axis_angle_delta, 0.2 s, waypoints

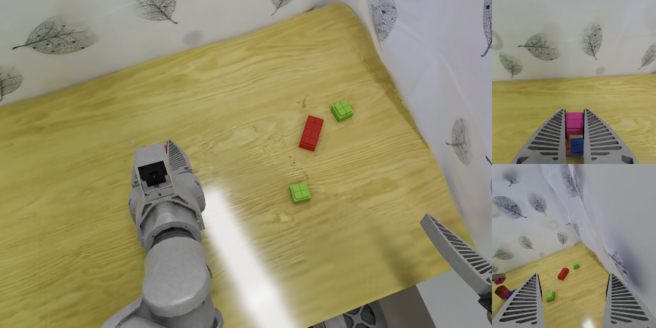R 291 -253 220, 92 1 -39, -13 -94 -32, 119. L 554 127 130, 79 -1 -61, -1 -100 -1, 31. Camera 234 78 831, 34 -11 -93, -30 -95 0

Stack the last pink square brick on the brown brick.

left position: -1.1 2.3 -0.1; rotation: -0.07 0.01 1.00 6.6; gripper: 0.0
